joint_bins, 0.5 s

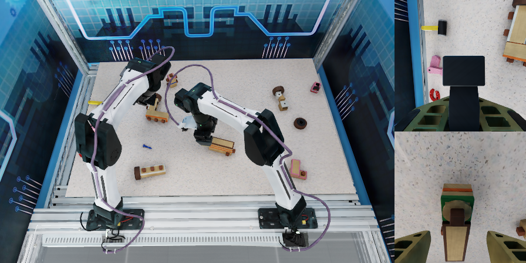R joints 45 128 114 -85 8 -29, 294 -36 89, -1 -20 -98, 97 -25 4, 53. L joints -24 112 107 -80 -35 -16, 396 239 193, 29 50 -82, 0 -85 -52, 13. Camera -165 -2 933, 49 1 -87, -1 -100 -2

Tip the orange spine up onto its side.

128 129 128 128 128 129 146 128 128 128 127 128 128 0
